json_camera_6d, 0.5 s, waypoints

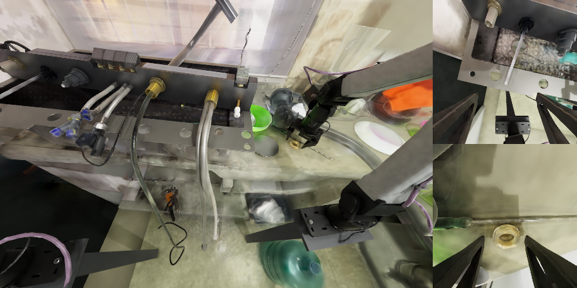R 347 -10 590, -7 61 79, 76 55 -35, 63. L -498 -109 230, -11 18 98, 99 -8 12, 90. Camera 463, 6 -60 -80
{"right": {"position": [0.347, -0.010, 0.590], "rotation": [0.648, -0.577, 0.497, 0.758, 0.548, -0.354], "gripper": 0.063}, "left": {"position": [-0.498, -0.109, 0.230], "rotation": [-0.104, -0.980, 0.170, 0.989, -0.084, 0.123], "gripper": 0.090}}

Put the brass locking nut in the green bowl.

{"right": {"position": [0.348, -0.006, 0.593], "rotation": [0.645, -0.573, 0.506, 0.761, 0.543, -0.355], "gripper": 0.061}, "left": {"position": [-0.499, -0.109, 0.230], "rotation": [-0.104, -0.980, 0.170, 0.989, -0.084, 0.123], "gripper": 0.090}}
